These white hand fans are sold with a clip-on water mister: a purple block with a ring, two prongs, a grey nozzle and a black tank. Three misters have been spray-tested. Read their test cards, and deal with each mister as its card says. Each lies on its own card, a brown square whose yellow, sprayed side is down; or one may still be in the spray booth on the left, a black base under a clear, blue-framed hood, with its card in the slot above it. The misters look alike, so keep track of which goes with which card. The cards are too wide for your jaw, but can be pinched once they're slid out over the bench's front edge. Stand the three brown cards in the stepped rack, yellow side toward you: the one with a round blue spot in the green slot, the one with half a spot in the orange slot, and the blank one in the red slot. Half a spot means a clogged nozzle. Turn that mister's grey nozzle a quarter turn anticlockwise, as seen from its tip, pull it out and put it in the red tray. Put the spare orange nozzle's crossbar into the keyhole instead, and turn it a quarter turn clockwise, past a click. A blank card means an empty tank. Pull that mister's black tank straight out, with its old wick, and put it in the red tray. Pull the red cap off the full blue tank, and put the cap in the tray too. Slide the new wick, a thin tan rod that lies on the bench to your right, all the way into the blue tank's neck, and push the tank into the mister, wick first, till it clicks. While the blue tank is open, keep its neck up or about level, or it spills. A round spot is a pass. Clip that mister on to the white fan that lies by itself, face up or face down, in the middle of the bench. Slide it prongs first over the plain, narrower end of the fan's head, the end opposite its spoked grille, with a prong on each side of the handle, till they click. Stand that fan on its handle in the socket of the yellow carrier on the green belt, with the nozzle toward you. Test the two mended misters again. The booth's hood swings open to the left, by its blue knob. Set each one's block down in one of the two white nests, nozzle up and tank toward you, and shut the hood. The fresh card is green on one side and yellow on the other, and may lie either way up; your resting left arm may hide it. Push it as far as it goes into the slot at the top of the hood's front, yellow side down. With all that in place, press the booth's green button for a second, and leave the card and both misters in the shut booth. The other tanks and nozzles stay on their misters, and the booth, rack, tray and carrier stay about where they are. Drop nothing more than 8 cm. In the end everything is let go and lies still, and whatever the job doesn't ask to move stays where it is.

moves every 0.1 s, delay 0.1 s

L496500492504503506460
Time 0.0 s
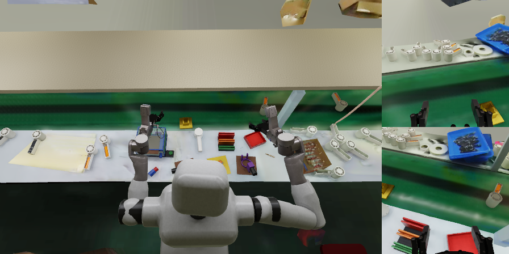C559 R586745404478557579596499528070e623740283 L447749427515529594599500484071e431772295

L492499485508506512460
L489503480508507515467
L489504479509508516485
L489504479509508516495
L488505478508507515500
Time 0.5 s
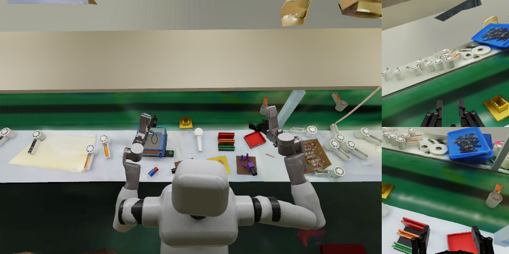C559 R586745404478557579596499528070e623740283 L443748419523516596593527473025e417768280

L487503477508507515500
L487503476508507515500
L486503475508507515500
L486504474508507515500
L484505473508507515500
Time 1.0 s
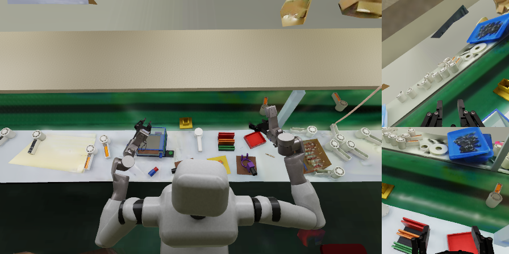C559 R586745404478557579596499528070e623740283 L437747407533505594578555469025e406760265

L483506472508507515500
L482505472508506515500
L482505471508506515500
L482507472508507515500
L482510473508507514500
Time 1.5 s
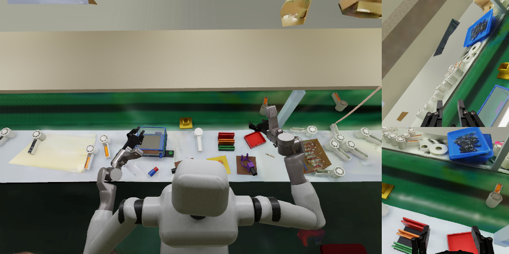C559 R586745404478557579596499528070e623740283 L430748394545499589558576472025e401752254

L482517475508506514500
L483522476509506514500
L485527478508506513500
L485530481507505512500
L489521488505503508500
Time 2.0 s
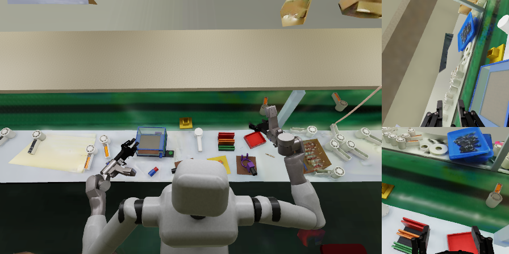C559 R586745404478557579596499528070e623740283 L424758381557497582532593480025e402750250

L490521491505502507500
L491527489507504509500
L489528490506504508500e505510511
L489526491506503507500e502508512
L493527490505504507500
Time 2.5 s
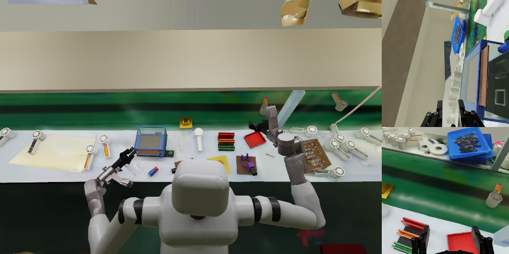C559 R586745404478557579596499528070e623740283 L419773374565499576513599490025e406756254

L493522493505502505500
L495518495504502505500e487493505
L497512497502502503500e481487501
L499514498500502503500
L499513500501502503500
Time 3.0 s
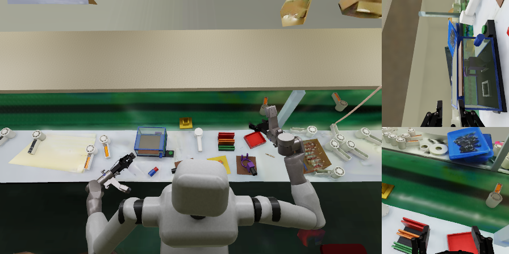C559 R586745404478557579596499528070e623740283 L417780372568498574506600497025e403755257

L499511502501502503500e481487507
L498508503e478484507
L500511500500502503500
L500511500
L499508502501501502500
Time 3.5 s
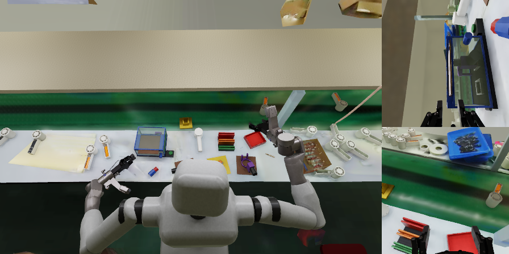C559 R586745404478557579596499528070e623740283 L416786372570500572502600499025e396750261

L499505501e488491507
L499502501e489490504
L501504499
L500502499
hold
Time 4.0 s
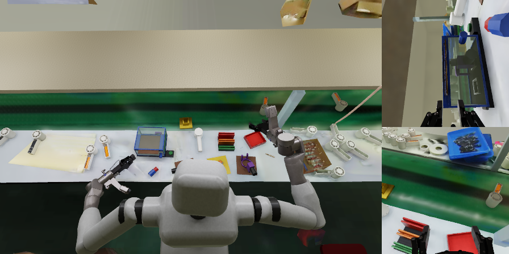C559 R586745404478557579596499528070e623740283 L416787373570500571500600500025e394749263

hold
L507498505
L513497509
L514495510
L510496509e497498503
L508497508e495496503
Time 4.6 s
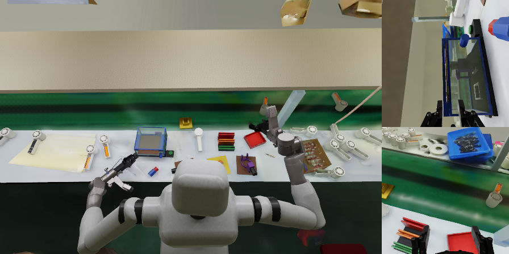C559 R586745404478557579596499528070e623740283 L420786376570500572500600500025e395750263

L509500506
L505499504
L504499504
L505500505
L506499506
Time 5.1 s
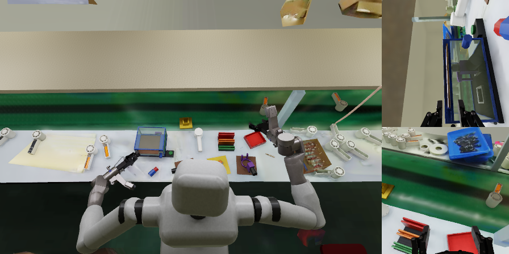C559 R586745404478557579596499528070e623740283 L422786378570500571500600500025e394749264

L506499505e496497503
L504499503501500500475e496496502
L503500500500500501475
L502499500500500500487
hold
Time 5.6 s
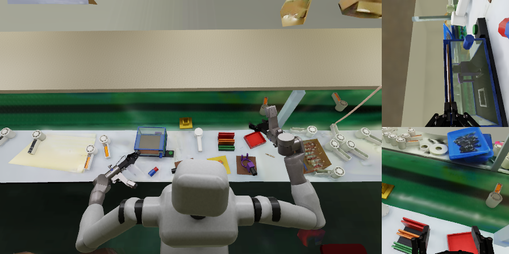C559 R586745404478557579596499528070e623740283 L424786380570500572500600500002e393749265

hold
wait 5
L500501485
L500501470
L500501476
L499501476
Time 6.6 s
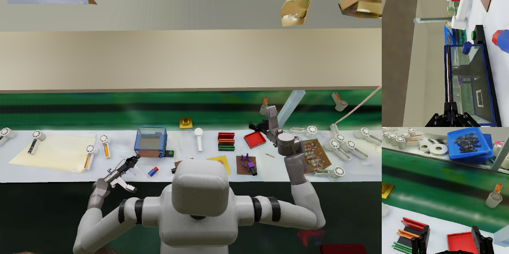C559 R586745404478557579596499528070e623740283 L424786372570499572501600500002e393746259

L499500469
L499501476
L499500476
L500500469
L500501477
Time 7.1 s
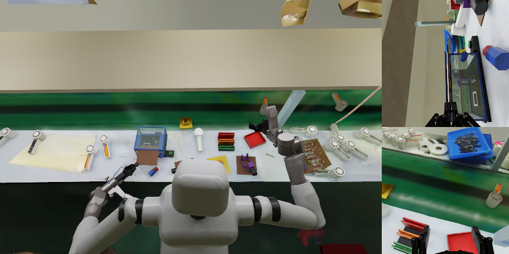C559 R586745404478557579596499528070e623740283 L423786360570499572500600501002e393741252

L507491487501498496499e502491488
L514481491503496493499e507493484
L524468499504494487499
L530456509506493483498
L534450513508493482500
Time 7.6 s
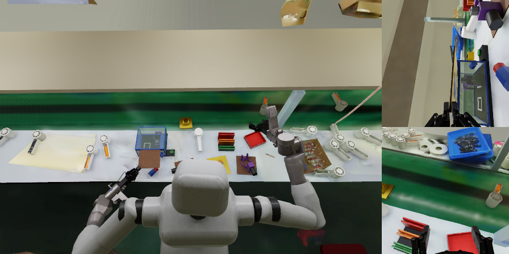C559 R586745404478557579596499528070e623740283 L430779355564490576513599502006e397739244

L534450513508492482494
L535457513507492482500
L537463513506492482500
L535471513503495486500
L533477512500499489500e514511501
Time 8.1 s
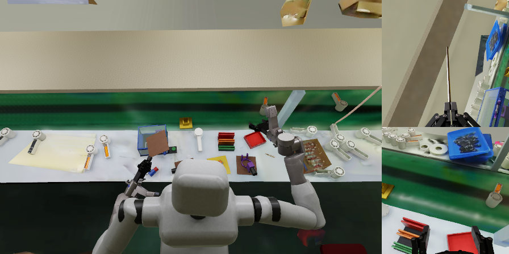C559 R586745404478557579596499528070e623740283 L447758362545465582541590516002e410746237

L528482510499500491499e510509502
L530486510495503493499
L532489512491506495499
L532488511491507496499
L532491511492507496499
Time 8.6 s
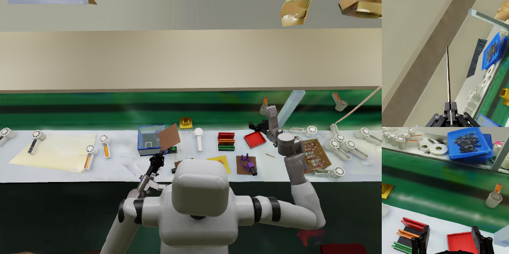C559 R586745404478557579596499528070e623740283 L463752367545469584552585504002e414750238

L534494512492507497499
L535495512491507497499
L522494507495504497499
L521495508495504497499
L529499512492506497499
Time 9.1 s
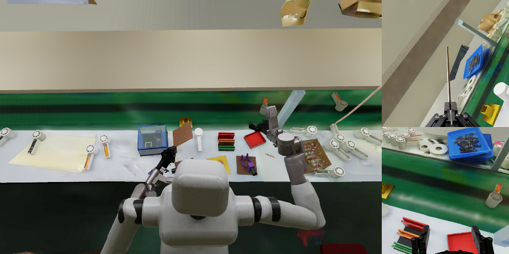C559 R586745404478557579596499528070e623740283 L478751372552479583555582485002e415755243

L534495512492507496499
L522495508495504497499
L522495508494504497499
L529499511490506496499
L531495511492507495499
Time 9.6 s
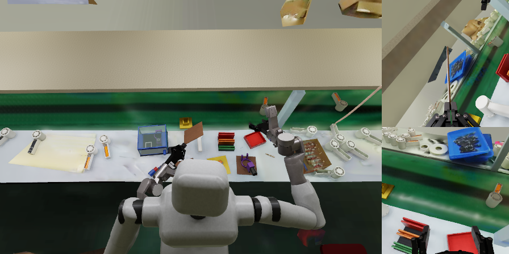C559 R586745404478557579596499528070e623740283 L494752377561491579557574465002e419762251

L531496512491508497499
L533501513487508499499
L522497509492505499499
L521496508492506503499
L525503509487507508499
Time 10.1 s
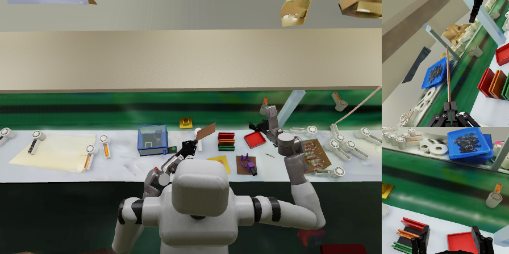C559 R586745404478557579596499528070e623740283 L507753381569504572552566446002e424768263

L525497510487508508499
L522498508487508508499
L519499509487508508499
L519501508487508508499
L519501509487508508499
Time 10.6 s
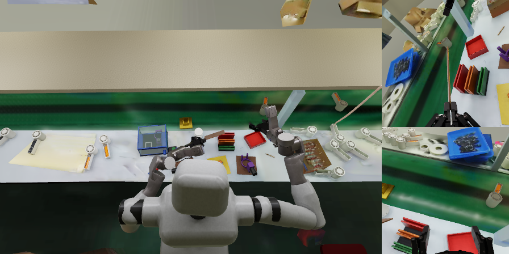C559 R586745404478557579596499528070e623740283 L519757384575534556532556423002e428772286

L519502509486508509499
L519502509486508509499
L519502509487508509499
L517502508488507508499e495472556
L514502507490506507499e491470549
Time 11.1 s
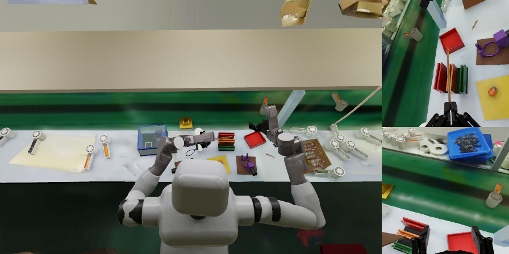C559 R586745404478557579596499528070e623740283 L530760386574560530510534407002e433765315

L507504509492504507499
L504502505495502504499
L505500503496502503499
L507502501495503503499e493480521
L507501503495503503499e492477523
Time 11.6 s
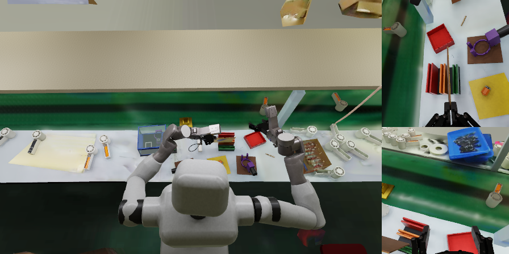C559 R586745404478557579596499528070e623740283 L534761388571568518502524403002e432755329

L502504506496502505499
L504503504495502504499
L505501501495502502499e499482516
L503500501497501501499e495486510
L497502504
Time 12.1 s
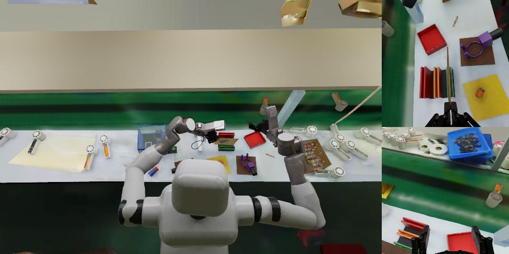C559 R586745404478557579596499528070e623740283 L536762389567573511497518402002e432747337

L499501501
hold
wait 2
L507501510496500500499
L512502519493500500499
L513501521494500500499
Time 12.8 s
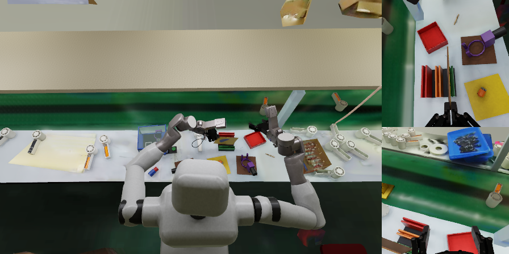C559 R586745404478557579596499528070e623740283 L538763392567574508497514401002e433745340

L511501518495500500499e509477516
L508500511496500500499e501478514
L501505512
L500508509499500501499
L502508505
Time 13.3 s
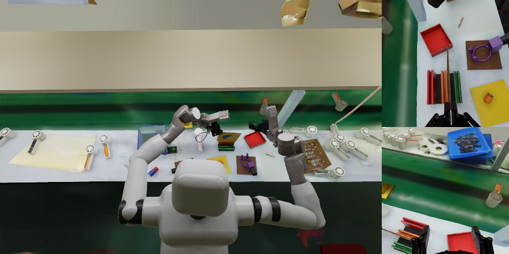C559 R586745404478557579596499528070e623740283 L542765400566575503497507400002e438737346

L502505504e498491504
L502505504499500499499e497490505
L499507507
L500507506499500501499
L501505503
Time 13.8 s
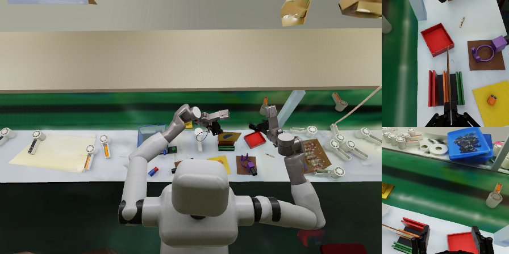C559 R586745404478557579596499528070e623740283 L543767401567574502497505400002e438734347

L500503501
L499503500e497496501
L499503500e497497501
L498503500
L498502500
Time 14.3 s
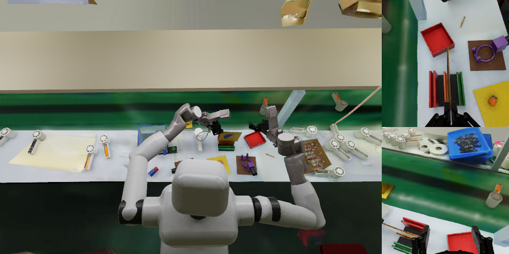C559 R586745404478557579596499528070e623740283 L544767402567574501496505400002e439733347

L498502500
L498502500
L498502500
L499502500
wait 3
L498502502500499500499
L496503503
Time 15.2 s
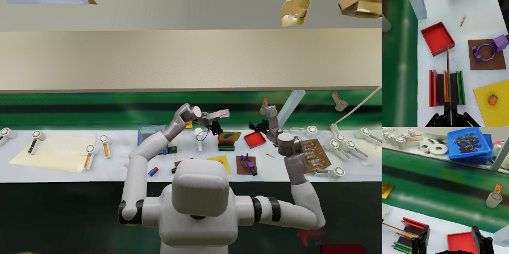C559 R586745404478557579596499528070e623740283 L543768402567574501497505400002e438733347

L497502503
L499500502
hold
hold
hold
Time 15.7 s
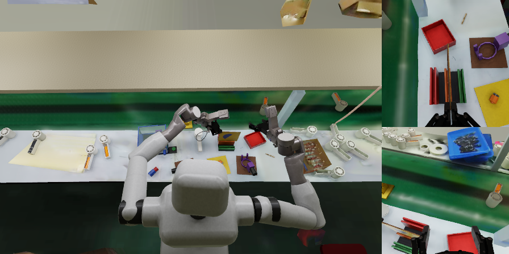C559 R586745404478557579596499528070e623740283 L542769403566575502498505400002e438734347

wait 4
L500499500
L500500501
L500502501
L500504500
L500505499
L500506499e496497501
L500507500e496496501
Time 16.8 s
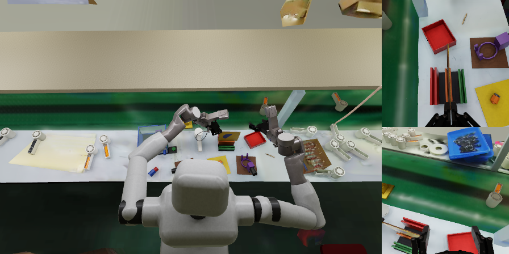C559 R586745404478557579596499528070e623740283 L542770403567574502498505400002e438734347

L498508501
L499508500
L499506500
L499504499
L499502499
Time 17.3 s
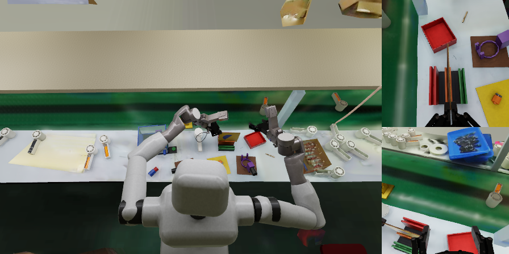C559 R586745404478557579596499528070e623740283 L542773403567574502498505400002e437733347

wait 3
L500504499
L500507500
L500507500
L500506500
L501505500
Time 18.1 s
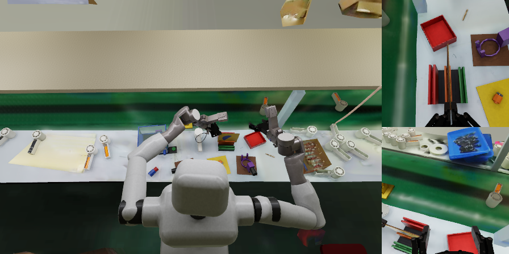C559 R586745404478557579596499528070e623740283 L542775403567574502498505400002e437734347

L501503500
L500503500
L500503499
L500503499
L500503499
L500503499
L500503499
L500503499
L500503499
L500503499
L500503499
L500503499
L500503499
L500503499500499501515
L500503499500499501515
L500501499499500500511
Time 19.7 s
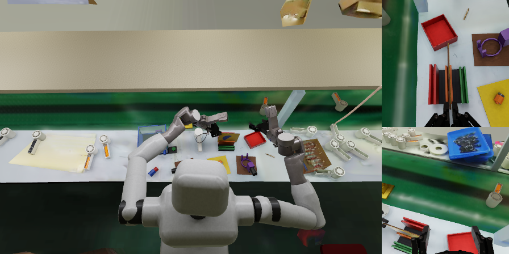C559 R586745404478557579596499528070e623740283 L542776403566575503498505400009e437735347

hold
L501498500
L501497500
L501497500
L501497500
L501497500
L501497500
L501498500
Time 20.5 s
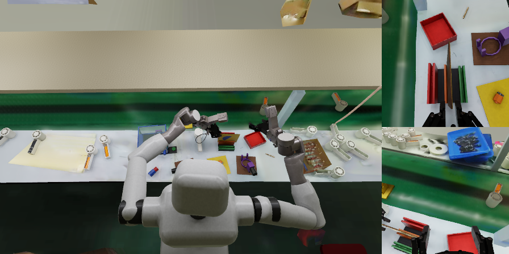C559 R586745404478557579596499528070e623740283 L542776403566575502498504400016e437735346

hold
hold
hold
L487487498500500500531
L474475496500500501531
L466481493500496503519
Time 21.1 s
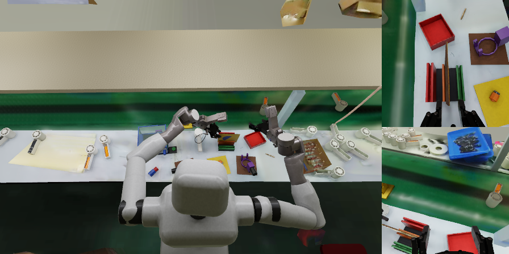C559 R586745404478557579596499528070e623740283 L539773402566575501498504400034e434734346

L467493487498493505500
L467500482497493506500
L467501483497493507500
L467501483497493507500
L468501482497493506500
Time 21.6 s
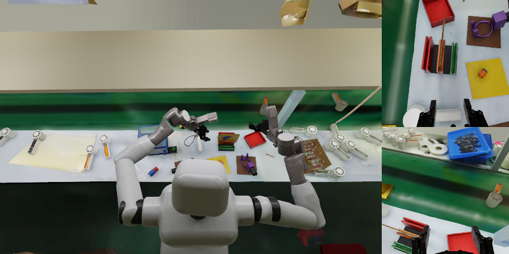C559 R586745404478557579596499528070e623740283 L520770395556582506511500401046e420733343

L480501488498496503500
L480503489498495504500e483494494
L472504485497493506500e480493491
L466505484498493507500
L480503489499496504500
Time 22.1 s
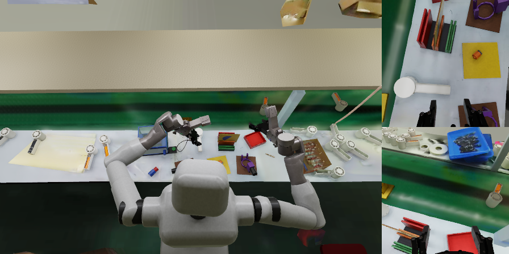C559 R586745404478557579596499528070e623740283 L509770388550586507521496402046e411729339

L473505492499495507500e476462497
L468507486497494507500
L462507487499493508500
L477505491499496505500e485473493
L477505490499496506500e488477493
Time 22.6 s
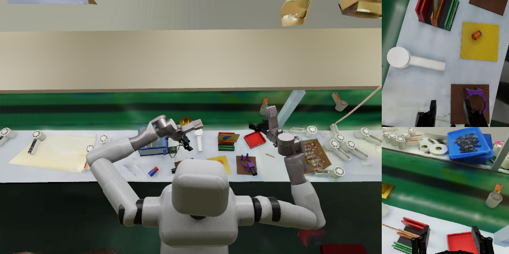C559 R586745404478557579596499528070e623740283 L496773382542590508531494405046e399714336

L470507487498494507500
L465509484497493507500
L478506490498495505500
L478505490499495505500e491483491
L472507485498494506500e489481487
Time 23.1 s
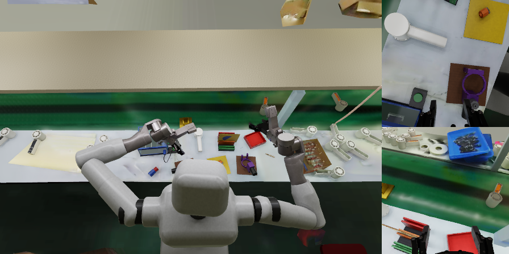C559 R586745404478557579596499528070e623740283 L484775376532594508541494409046e393705332

L465509483497493507500
L478506490498496504500
L479507490498496504500
L473509486497494506500e492486488
L467511483497493507500e491486485
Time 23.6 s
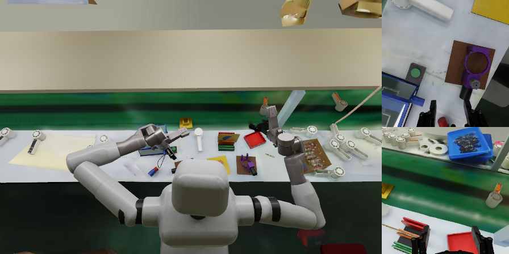C559 R586745404478557579596499528070e623740283 L471779370523597507550494414046e388700326

L479507490499496505500
L480508489498496504500
L473511485497494505500
L468513482497493506500e492490485
L480508488498496504500e497486492
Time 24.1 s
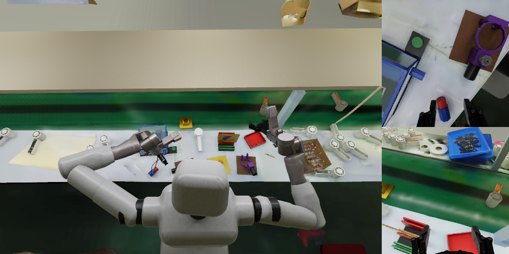C559 R586745404478557579596499528070e623740283 L458784364513599505559496419046e384696320

L479508489498496504500
L475511487497494505500
L474512485497494505500
L480509488498496504500e498490493
L485510490498497503500e500489497
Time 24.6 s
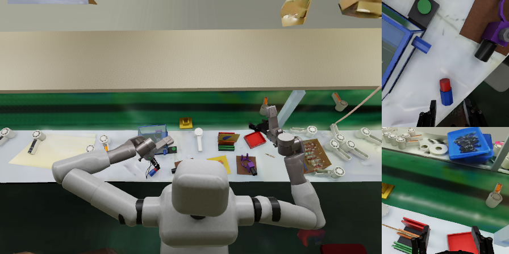C559 R586745404478557579596499528070e623740283 L446789357505600502567498426046e382693315

L487510494499498503500
L490510494499498502500
L492509495499498502500
L494508495
L495507495499499501500
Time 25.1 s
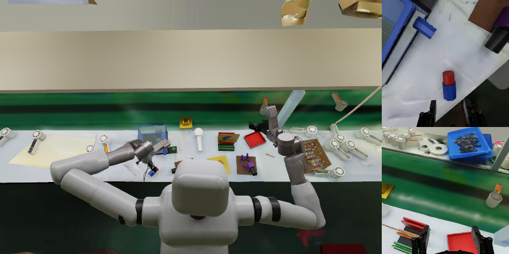C559 R586745404478557579596499528070e623740283 L442793356501600501569500428046e381692315

L494506496499498501500e501497500
L494507496e501497500
L494506497499499501500
L495503498
L497501499
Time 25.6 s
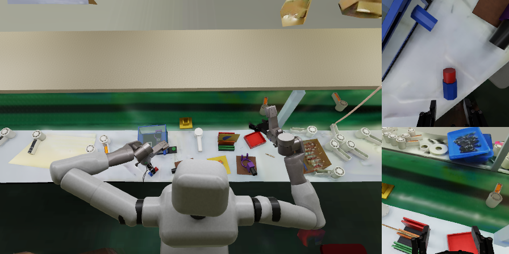C559 R586745404478557579596499528070e623740283 L440795354500600500570500429046e382691315

L498501499
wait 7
L500510499
L501518499500499500500
L502518496
L501514498
